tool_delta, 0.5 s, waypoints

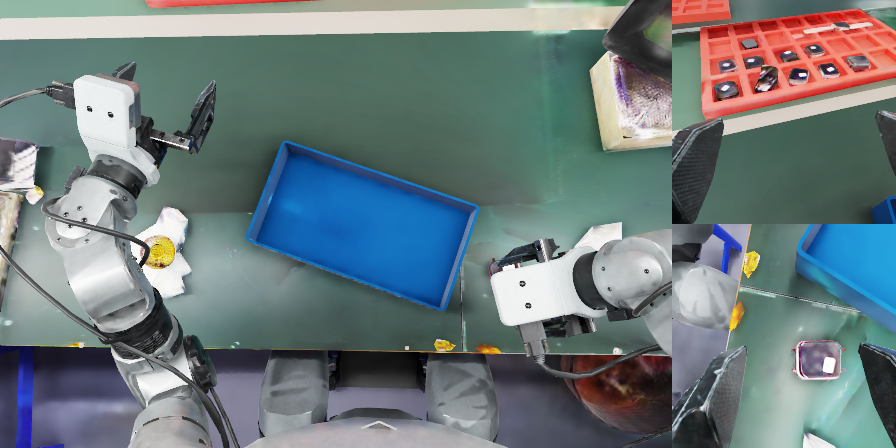R 156 614 12, -43 89 -11, -20 2 98, 61. L -199 530 226, 28 30 91, 96 -2 -29, 82. Camera 700, -6 99 15, 100 6 0

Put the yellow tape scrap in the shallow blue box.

R559457539497509503501
